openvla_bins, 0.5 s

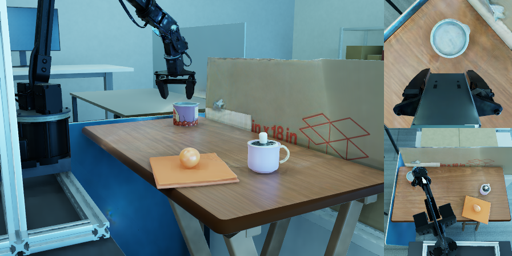R -35 -83 946, 10 85 52, 97 4 -24, 55. Camera 197, 0 -98 -20

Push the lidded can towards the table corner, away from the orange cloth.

129 127 129 129 127 128 253
